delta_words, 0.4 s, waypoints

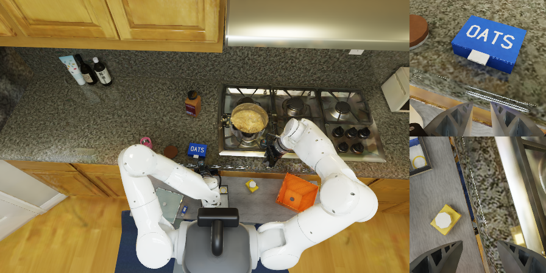R 276 1038 495, -25 97 8, 31 0 95, 30. L -39 1123 491, -16 71 68, 97 0 23, 16. Camera 1172, -1 86 51, 100 1 0

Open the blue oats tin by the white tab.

R right 0 L left 8 up 7 away 11 tipaway 2 ccw 1 tipleft 1 close 1
